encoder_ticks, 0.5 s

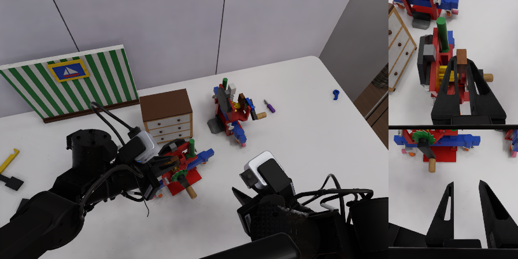R joints 73 82 -69 41 -40 42, 187 -104 199, 72 23 -65, 31 -95 0, 26. L joints -38 96 -59 -5 -29 21, 287 16 166, 27 -83 -49, -95 -31 0, 9. Camera 58 25 663, 51 -13 -85, -26 -97 0
2881,2985,1268,2519,1597,2522,26,1618,3137,1380,1988,1716,2286,9

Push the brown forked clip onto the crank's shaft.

2881,2985,1268,2519,1597,2522,26,1620,3149,1414,1947,1710,2286,0
